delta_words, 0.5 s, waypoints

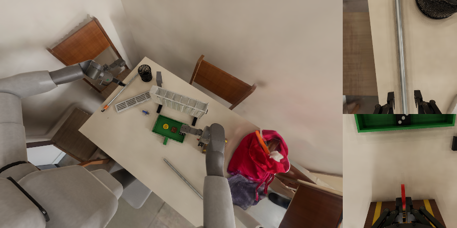R 178 810 57, 1 100 -1, 37 1 93, 5. L -340 809 445, 19 95 25, 80 0 -59, 30. Camera 871, 0 96 27, 100 0 0

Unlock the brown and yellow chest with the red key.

R right 10 down 2 near 5 tipnear 1 tipright 2 close 5 L right 0 close 1
